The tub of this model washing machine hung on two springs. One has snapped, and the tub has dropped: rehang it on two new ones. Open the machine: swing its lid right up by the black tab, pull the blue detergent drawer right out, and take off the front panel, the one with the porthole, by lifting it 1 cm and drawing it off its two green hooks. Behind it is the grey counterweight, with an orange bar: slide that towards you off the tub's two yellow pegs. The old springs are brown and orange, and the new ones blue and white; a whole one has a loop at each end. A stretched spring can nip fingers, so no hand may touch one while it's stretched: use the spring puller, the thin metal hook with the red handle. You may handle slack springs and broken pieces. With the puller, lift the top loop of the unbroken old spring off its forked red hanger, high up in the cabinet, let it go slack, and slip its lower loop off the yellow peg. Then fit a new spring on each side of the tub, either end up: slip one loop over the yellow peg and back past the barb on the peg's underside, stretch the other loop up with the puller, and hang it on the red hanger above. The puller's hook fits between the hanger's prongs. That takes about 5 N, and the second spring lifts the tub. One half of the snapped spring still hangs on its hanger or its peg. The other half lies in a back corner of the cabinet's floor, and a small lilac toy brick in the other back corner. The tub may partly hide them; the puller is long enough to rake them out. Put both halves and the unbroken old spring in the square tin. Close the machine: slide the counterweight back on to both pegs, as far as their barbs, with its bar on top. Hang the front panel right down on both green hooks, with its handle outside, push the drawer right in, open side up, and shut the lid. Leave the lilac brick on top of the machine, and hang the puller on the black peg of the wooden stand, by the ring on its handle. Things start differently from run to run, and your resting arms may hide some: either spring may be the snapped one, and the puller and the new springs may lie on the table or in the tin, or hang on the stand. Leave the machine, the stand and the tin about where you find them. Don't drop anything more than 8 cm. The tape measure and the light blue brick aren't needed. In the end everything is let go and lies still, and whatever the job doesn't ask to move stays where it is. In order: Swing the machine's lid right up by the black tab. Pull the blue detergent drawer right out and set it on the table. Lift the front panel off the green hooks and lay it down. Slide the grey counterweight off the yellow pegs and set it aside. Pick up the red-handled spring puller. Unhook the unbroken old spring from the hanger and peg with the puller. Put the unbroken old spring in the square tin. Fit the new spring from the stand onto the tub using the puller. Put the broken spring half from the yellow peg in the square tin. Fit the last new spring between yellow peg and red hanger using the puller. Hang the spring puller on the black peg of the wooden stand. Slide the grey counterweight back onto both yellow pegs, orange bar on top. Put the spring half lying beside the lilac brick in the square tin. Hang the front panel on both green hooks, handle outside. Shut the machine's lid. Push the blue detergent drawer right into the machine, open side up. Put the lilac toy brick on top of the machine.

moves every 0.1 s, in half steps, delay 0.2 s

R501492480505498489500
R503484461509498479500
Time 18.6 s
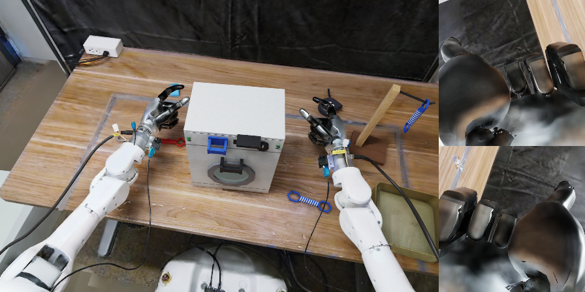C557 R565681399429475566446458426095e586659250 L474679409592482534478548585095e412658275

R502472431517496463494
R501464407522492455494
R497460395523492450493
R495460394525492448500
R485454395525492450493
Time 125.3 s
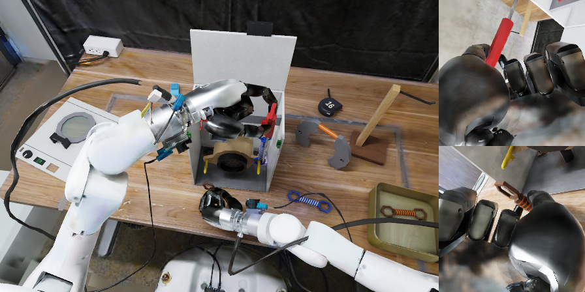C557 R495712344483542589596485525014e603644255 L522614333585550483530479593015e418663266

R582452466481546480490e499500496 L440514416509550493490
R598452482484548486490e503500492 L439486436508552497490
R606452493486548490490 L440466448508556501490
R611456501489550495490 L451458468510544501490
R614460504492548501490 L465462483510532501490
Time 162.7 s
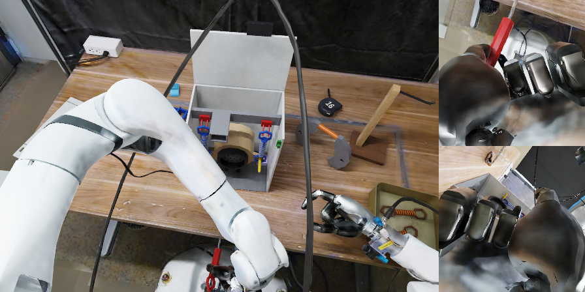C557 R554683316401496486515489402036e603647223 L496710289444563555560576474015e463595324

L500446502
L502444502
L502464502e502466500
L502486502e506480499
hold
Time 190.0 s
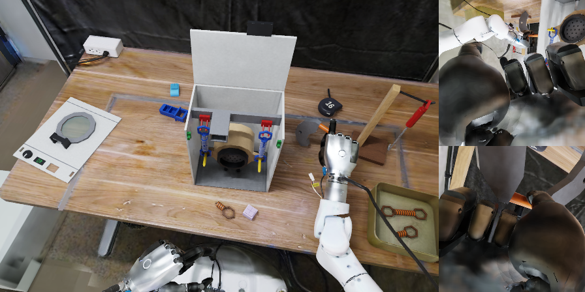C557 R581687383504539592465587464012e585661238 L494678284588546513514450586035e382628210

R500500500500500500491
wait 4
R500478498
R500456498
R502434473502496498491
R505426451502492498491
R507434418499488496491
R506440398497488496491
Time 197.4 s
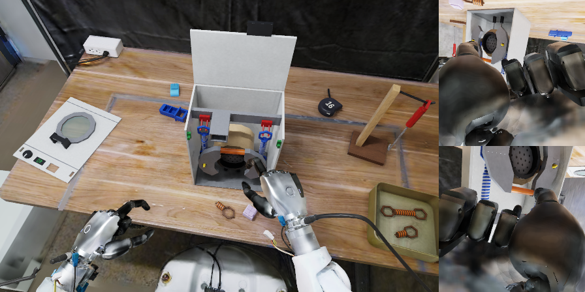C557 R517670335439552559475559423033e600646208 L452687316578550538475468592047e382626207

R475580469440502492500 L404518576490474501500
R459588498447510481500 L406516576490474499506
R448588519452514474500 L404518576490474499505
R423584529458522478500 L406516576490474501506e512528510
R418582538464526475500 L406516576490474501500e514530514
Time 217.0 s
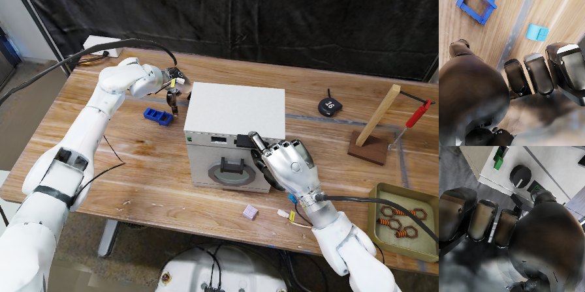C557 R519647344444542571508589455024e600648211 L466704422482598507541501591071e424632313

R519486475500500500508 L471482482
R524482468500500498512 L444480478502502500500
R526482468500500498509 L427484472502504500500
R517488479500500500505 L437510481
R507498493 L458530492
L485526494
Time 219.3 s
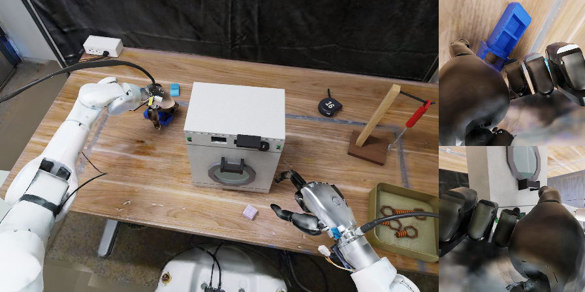C557 R534667320426554540476535409048e603630189 L450716418482598508543501590071e417634310

R479600511460528502500 L502498502500500498485
R474600520463530497500 L502498502500500498492
R465596525471530492505 L500498500500500500492
R458592530479528491505 L500500500500500500492
R457574524485520492500
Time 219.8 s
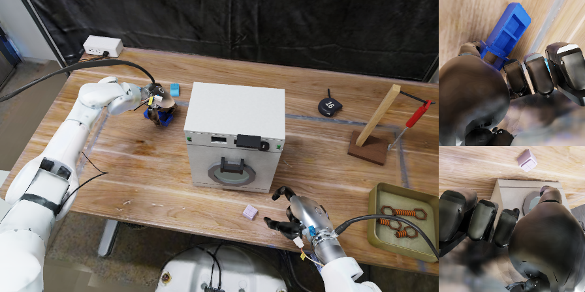C557 R534693323438569537454506411051e597640192 L450716418482598507543501590041e417634310

R462558517489516493500
R477528511496508499500
R484510502
hold
hold
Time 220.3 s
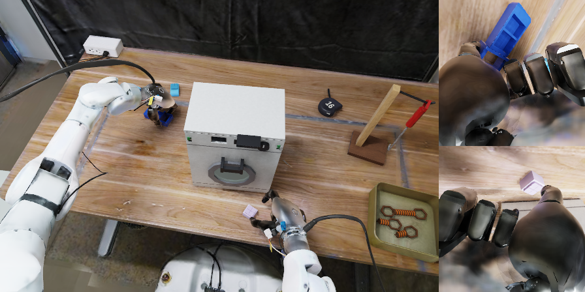C557 R528707327448576538441500419054e585655203 L450716418482598507543501590041e417634310

hold
R493512507 L500478500
R487526510 L500454498
R483536510 L495434480504510501490
R481538511 L490428461506522501490
R481538511 L484434430508534503490
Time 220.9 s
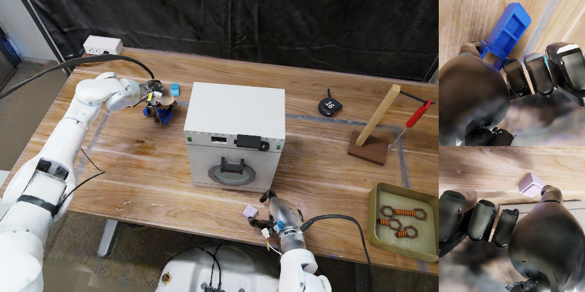C557 R527710329448576539441501419054e584657204 L450711417482598508544501590041e414634308

R481538511 L481440410513540504490
R489524506 L485454391511542505490
R494508501 L492464382508542503490
L499474381506540501490
L501478381504538501490
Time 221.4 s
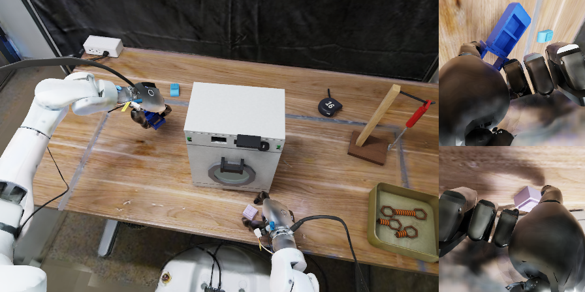C557 R523717331448576538441500419054e580659207 L448695397486597521569495572041e397634295

R498500500500500500493 L507484378502536500490
R498500500500500500493 L509484380502534500490
R500500500500500500487 L515488379502534500490
R500500500500500500487 L521488378502534500490e451458442
R500500500500500500487 L525488379500532500490e456452448
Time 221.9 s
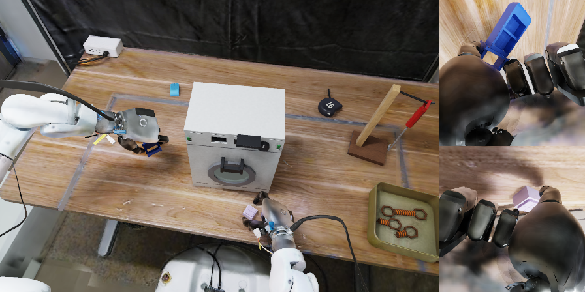C557 R523717331448576538441500419047e580660207 L450689369494596528588492546041e383630280

R500500500500500500487 L530490381498532502490
R500500500500500500487 L540486383498532502490
R500500500500500500489 L547478388498532500490
R500500500500500500493 L559466399498532500490
R500500500500500500493 L566460408498530502490
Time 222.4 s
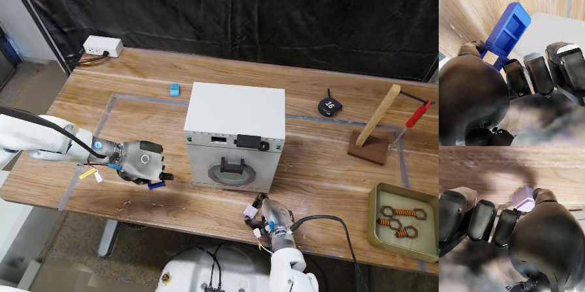C557 R523717331448576538441500419029e580660207 L458685341502596528598492520041e376623271

R500500500500500500493 L575448433501528506490
L582440450501526506490
L585428484503520506490
L586422506503518508490
L583416533505514507490
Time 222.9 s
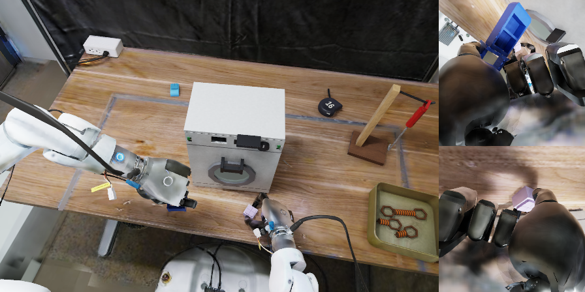C557 R523717331448576538441500419029e580660207 L476672322507597524600494498041e377617279

L579416545505510507490
L561432544503506508490
L545448534503504506490
L521476521
L507492509
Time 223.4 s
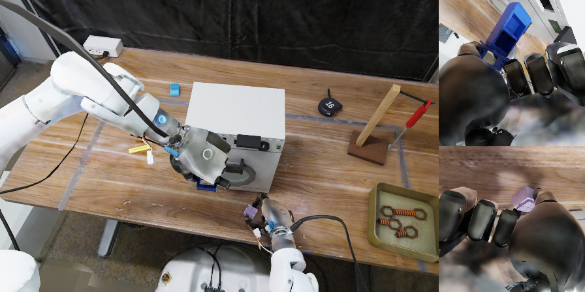C557 R523717331448576538441500419029e580660207 L494654328504597525599499489041e390614303

hold
hold
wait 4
R500476500 L505500509500498498490
R500450500 L509498521499496496490
R511420490498490500490 L508498529
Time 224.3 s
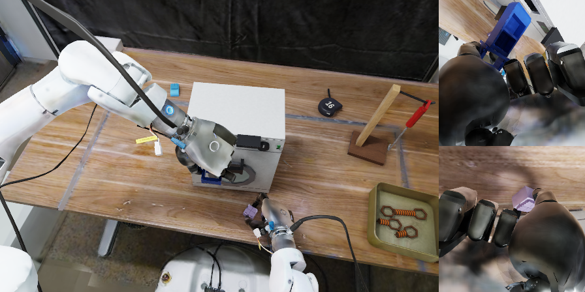C557 R523717331448576538441500419029e581659207 L496652331503597526599500489041e394612307

R524406483494480501490 L505498534
R546390481496466501490 L505498536
R558382480496458501490 L505500534504498499490
R572376494504454499490 L504498528516500498490
R574372508510454501490 L503496522528500496490
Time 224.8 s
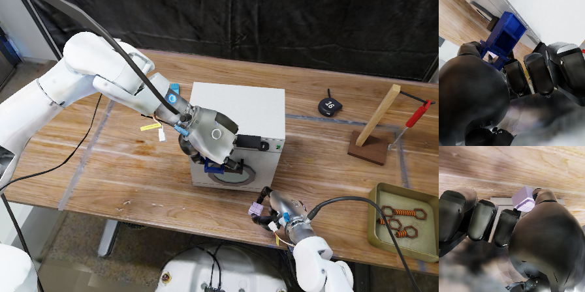C557 R526698326440576523457493410029e595650207 L497652338504597526600499490041e396613309

R579374517512452502490 L504496518534500495490e476512473
R585374527515452504490 L504494518535500493490e472512470
R586376538517454504490 L505494523538498495490
R579380541515454504490e546456586 L504494528538496495490
R579382541514456500490 L503496534528496496490
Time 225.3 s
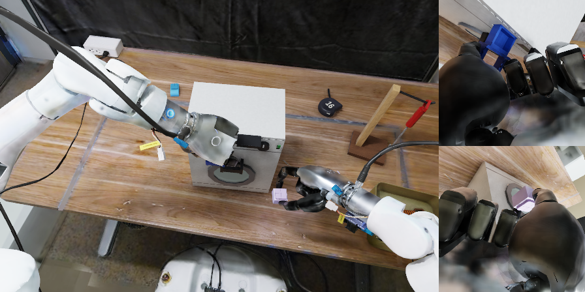C557 R538669325430571497501497400029e611631209 L498652342507587548599499488041e393615305

R580386537512456498490 L497496539520494497490
R581392527509456493490 L496496547516492498490
R586400522506458487490 L495496551514490498490
R575422514502470486490e507474594 L495498547510490499490e496492501
R562438508500478486490e498494575 L494500543506490501490e496488503
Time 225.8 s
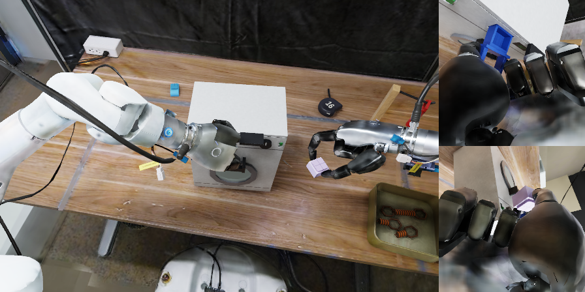C557 R555641329435571473542504409029e621618233 L499651343511578561599498485041e391619301

R527456508503488494490 L491504540505492503490
R507478509 L489504536505492503490
R500500500 L500500500500500500490
R500500500 L500500500500500500490
hold
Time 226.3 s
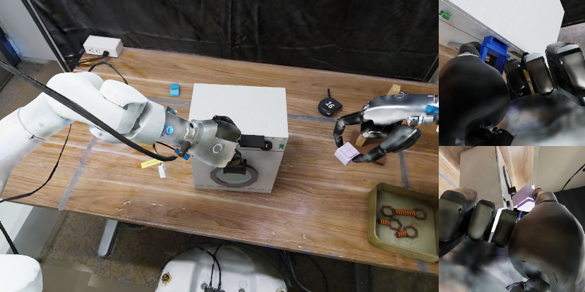C557 R565631330445576465554501416029e622613245 L500651346511577563599497487041e390618301

L499500506
hold
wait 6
L499500506500500500505
L499500510
L499500510
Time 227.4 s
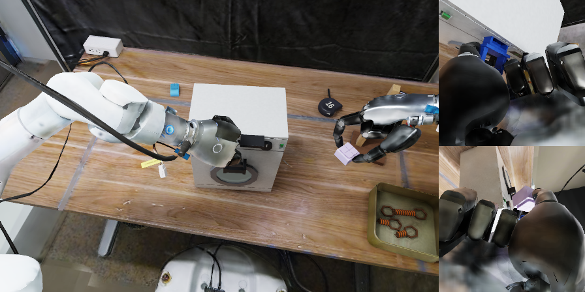C557 R565631330445576465554501416029e622613246 L500651346511577563599497487041e391618301

L499500510
L499500510
L499500508e494486503
L499500508e494484503
L499500506
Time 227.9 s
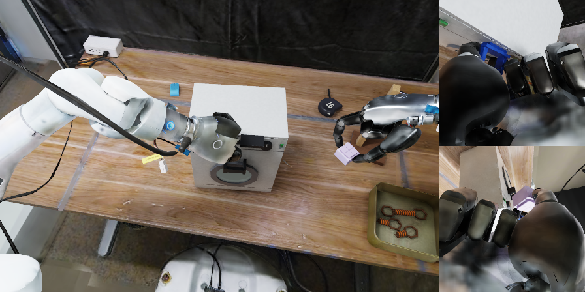C557 R565631330445576465554501416029e622613246 L500651348511577563599497486041e391618302

L499500504
hold
hold
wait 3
R482502519500504500490 L498500502500500500517
R465502539502508502490 L498500502500500500517
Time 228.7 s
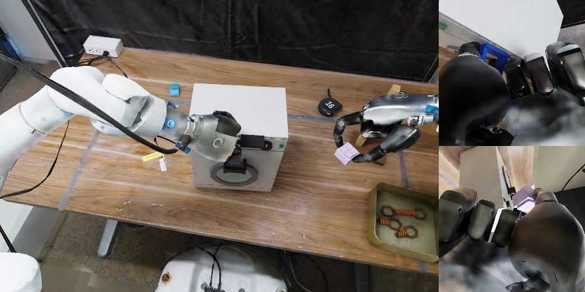C557 R565631330445576465554501416029e622614246 L500651349511577563599497486041e391617302

R438500563502512502490 L497500478500500500510
R420498580502514502490 L499498452
R407490584502514500490 L498502430499504496500
R403484584500514500490 L495504422501506494500
R402480580498512500490 L466508428507514479500
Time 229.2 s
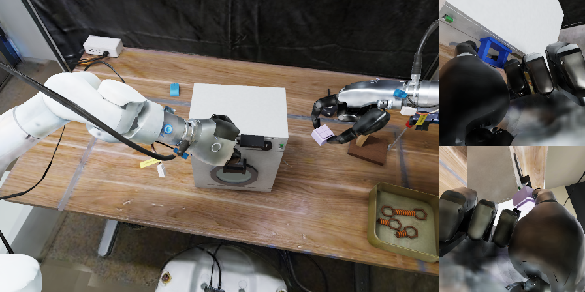C557 R553632345441576472544501410029e619617253 L499651345510577563599497487052e388616298

R402482580498512500490 L439512436513522466500
R409504571500518500490 L397514468514512482500e431520308
R418524562502522502490 L371508486515504494500e460552330
R452546529502514502490 L338494498505496509505e468522371
R478554505 L318480509493486521505e470478413
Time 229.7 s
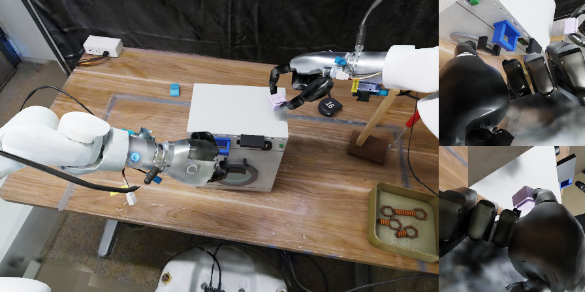C557 R532631366437575481529500404029e612622269 L491651337524570568597485480052e375614277

R497548496 L336470513485484524500e476444457
R500536498 L388462510484490518500
R502518500 L454476502493496509500
R502508500 L488490502
L501498496
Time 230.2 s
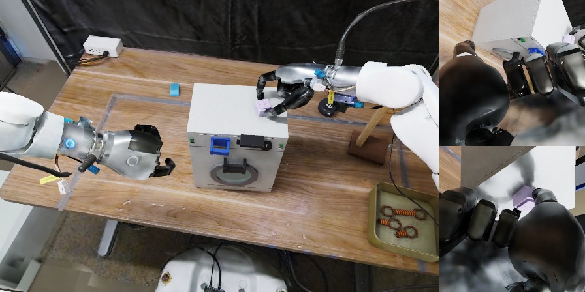C557 R527640368436575484525501403029e610626268 L462647337511576564599497487056e370610265

L503502494
L505502493
L505502493
L503500494
hold
hold
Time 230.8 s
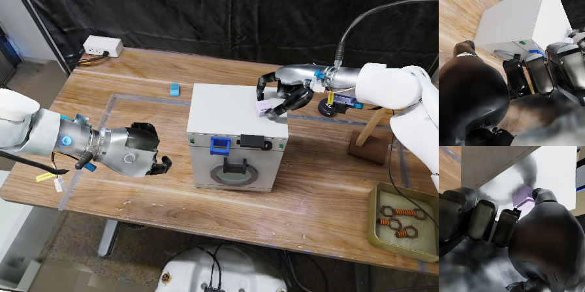C557 R527641368436575484525501403029e610626268 L461646338510576564599498487056e370608265

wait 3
R500500500500500500530
R500500500500500500530
R500500500500500500519
hold
hold
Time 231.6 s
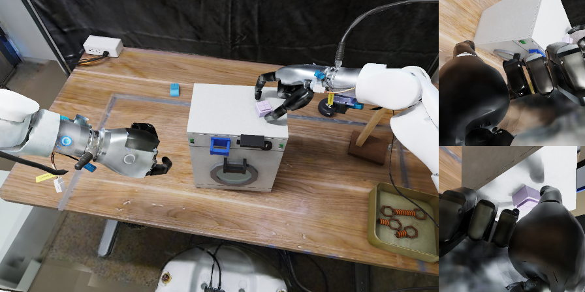C557 R527641368436575484525501403052e610626268 L461646337510577564599498487056e370609265

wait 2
R510480503
R519460503
R531434504502502502500
R539424503502504502500
R550442465504506501500
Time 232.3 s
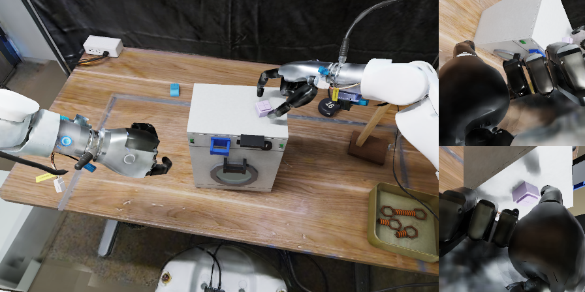C557 R529637367436575483526500403054e612625267 L461646337510577564599498487056e370609265

R552462426506508503500
R553500400502504500500
R549524392
R548536392495498497500
R548538392495498495500e499526391
